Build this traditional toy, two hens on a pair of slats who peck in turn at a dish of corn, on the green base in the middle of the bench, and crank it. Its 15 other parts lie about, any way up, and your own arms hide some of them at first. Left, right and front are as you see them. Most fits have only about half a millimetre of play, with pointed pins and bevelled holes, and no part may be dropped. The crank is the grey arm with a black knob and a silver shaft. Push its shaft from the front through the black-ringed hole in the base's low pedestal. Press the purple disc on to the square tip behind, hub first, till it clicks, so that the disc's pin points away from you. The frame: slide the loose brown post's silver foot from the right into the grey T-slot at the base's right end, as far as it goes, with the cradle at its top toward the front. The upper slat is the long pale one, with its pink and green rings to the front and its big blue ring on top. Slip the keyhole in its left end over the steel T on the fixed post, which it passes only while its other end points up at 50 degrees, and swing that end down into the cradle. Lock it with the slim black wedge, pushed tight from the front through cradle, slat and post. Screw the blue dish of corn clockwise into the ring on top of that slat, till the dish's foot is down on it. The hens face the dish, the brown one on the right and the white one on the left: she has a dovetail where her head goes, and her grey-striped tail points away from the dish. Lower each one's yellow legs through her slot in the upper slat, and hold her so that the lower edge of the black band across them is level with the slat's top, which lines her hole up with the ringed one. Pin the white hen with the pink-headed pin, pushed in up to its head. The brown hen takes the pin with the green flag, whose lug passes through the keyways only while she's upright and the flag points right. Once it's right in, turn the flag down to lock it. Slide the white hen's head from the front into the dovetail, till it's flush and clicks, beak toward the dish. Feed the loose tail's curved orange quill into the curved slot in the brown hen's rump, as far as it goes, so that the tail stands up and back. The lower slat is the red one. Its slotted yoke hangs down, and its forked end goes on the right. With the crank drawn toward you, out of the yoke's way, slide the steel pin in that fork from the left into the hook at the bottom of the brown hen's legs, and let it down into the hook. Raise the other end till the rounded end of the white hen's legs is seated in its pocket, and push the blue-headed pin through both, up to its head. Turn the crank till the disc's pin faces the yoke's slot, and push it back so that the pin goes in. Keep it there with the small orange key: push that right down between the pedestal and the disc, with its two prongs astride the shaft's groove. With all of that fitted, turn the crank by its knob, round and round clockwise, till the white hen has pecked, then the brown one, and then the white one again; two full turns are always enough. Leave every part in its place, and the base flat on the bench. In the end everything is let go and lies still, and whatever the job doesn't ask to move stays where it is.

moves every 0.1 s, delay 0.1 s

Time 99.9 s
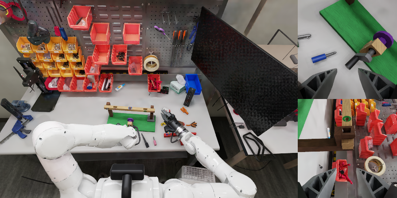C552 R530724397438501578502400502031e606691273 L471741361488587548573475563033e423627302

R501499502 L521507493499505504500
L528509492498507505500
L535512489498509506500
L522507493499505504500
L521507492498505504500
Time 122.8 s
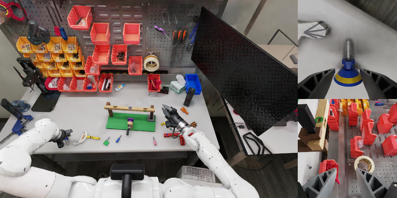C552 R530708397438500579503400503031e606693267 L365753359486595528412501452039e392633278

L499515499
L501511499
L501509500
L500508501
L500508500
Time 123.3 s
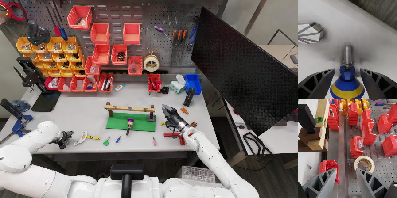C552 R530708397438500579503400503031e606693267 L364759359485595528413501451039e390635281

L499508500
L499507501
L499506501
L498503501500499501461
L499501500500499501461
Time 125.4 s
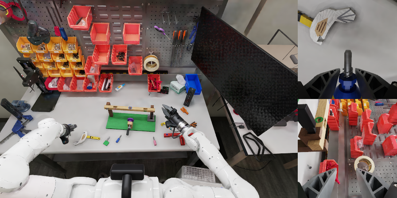C552 R530708397438500579503400503031e606693267 L376737367485588546409506459024e397628268

L544461523516508503490
L547464523515508502490
L541474519512507502490
L535481517510505502490
L533486514509505502490
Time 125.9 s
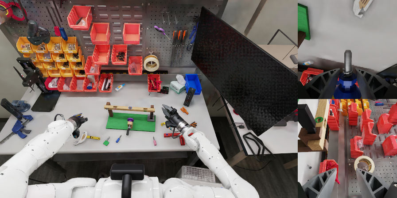C552 R530708397438500579503400503031e606693267 L396720378489572568405511472024e401626259

L523490509506504501490
L523492509506503501490
L528488514508503502490
L535489514508505502490
L524493509505504501490
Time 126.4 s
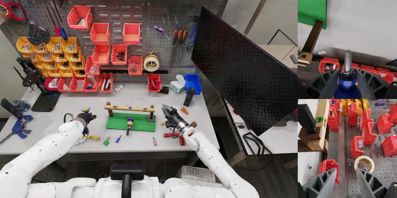C552 R530708397438500579503400503031e606693267 L410714385491562578403512480024e402625261

L524493509505504501490
L528489513508504501490
L534489514509505501490
L524494509505504501490
L525495508505504502490
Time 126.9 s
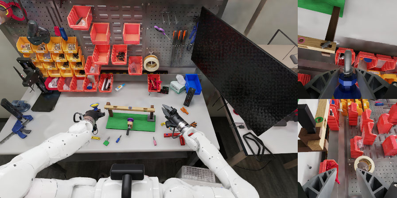C552 R530708397438500579503400503031e606693267 L423709391496551586402512488024e403625267

L530491512509504502490
L536492512509505502490
L526497507505504502490
L526497507506504502490
L531495510509505502490
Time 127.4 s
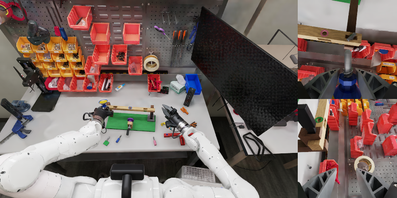C552 R530708397438500579503400503031e606693267 L436705396500540592401511495024e406623276

L538497510510506502490
L527500506506504502490
L527501505506504502490
L532497508510505502490e517505532
L539500508510506502490e522508537
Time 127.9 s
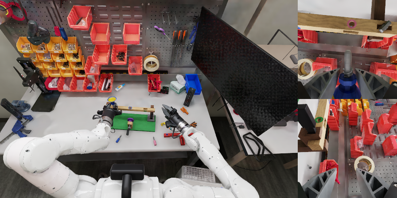C552 R530708397438500579503400503031e606693267 L451702400506524597400508504024e415623289

L527502505506504501490
L528501505507504501490
L529499507509504501490
L531502506507505502490e499519533
L523502505506504501490
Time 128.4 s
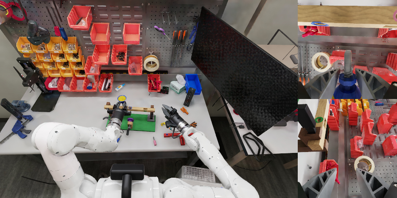C552 R530708397438500579503400503031e606693267 L466702403513510599401504513024e424627303

L516501504504502500490
L511505503503501500490
L510505502503502500490e492517518
L506509502
L505507502501500500490
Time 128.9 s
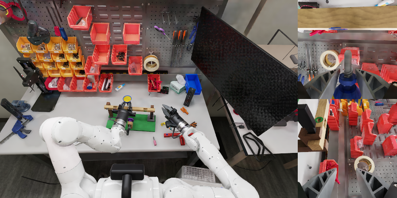C552 R530708397438500579503400503031e606693267 L473704404517503599401502517024e421636314

L507504502502501500490e497512512
L507505501e494513512
L504506502501500500490
L504504502
L503501501e495508506
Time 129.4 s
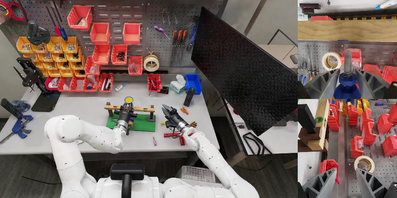C552 R530708397438500579503400503031e606693267 L475707405518501598402501518024e420640319

Le491507504
hold
hold
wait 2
L501502499501500499490
L502506498
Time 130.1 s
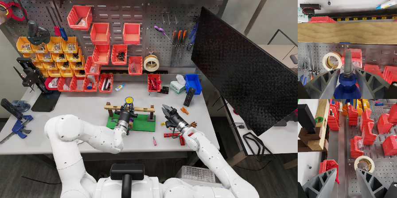C552 R530708397438500579503400503031e606693267 L476707405518501598402501518024e419642320

L501511498e492514509
L500512499e484518510
L498512500
L500511499
L500508500e487515506
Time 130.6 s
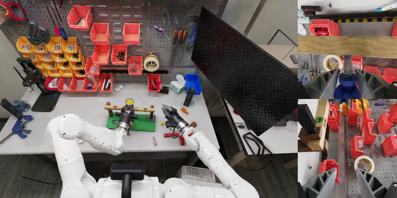C552 R530708397438500579503400503031e606693267 L476711404518500598402502518024e417648324

L500509500e482520507
L499510500
L500509500
L500507500e486516504
L500504500e485514502
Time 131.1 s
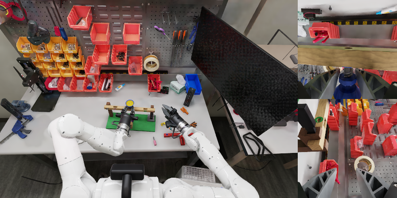C552 R530708397438500579503400503031e606693267 L476714404518500598402501518024e414654326

L499504499
L500502499
L500502499
L500502499
L500502499
L500502499
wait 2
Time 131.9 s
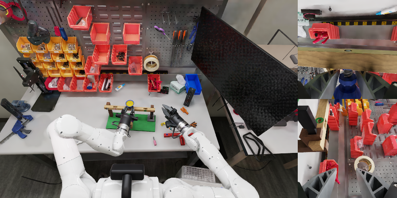C552 R530708397438500579503400503031e606693267 L476715404518500598402502518024e411657327

hold
hold
L500499501500500500514
L500499501500500500509
L500499500500500500507
hold
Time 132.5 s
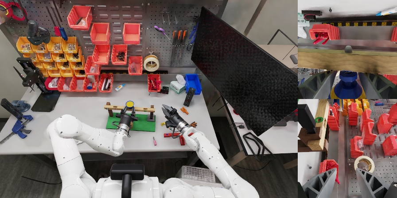C552 R530708397438500579503400503031e606693267 L476716404518501598402501518033e410657327

hold
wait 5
L497500487
L495500475
L496496471497499499540e482507495
L497490473495497499540e476508493
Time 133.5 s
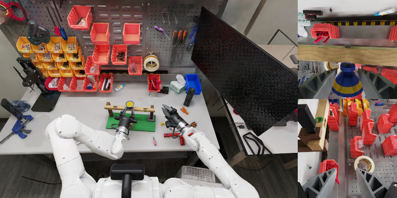C552 R530708397438500579503400503031e606693267 L475715398517501599401501517039e410656326

L502477482491492496531
L507467489488489496511
L512456494489489495500
L513459495489490495500
L512466499489489495500
